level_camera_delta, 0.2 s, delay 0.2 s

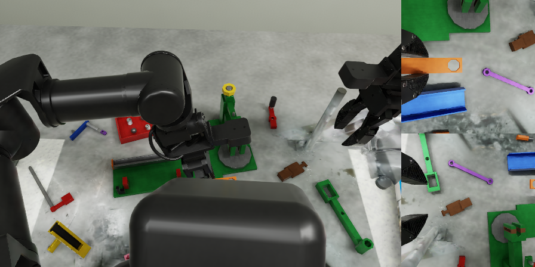R 347 622 448, -25 97 -3, -12 0 99, 44. L 23 716 368, 26 97 2, 12 -1 -99, 25. Camera 833, 0 81 59, 100 0 0

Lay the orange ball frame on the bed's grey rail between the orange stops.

R500500500500500500501 L499474505502500500488
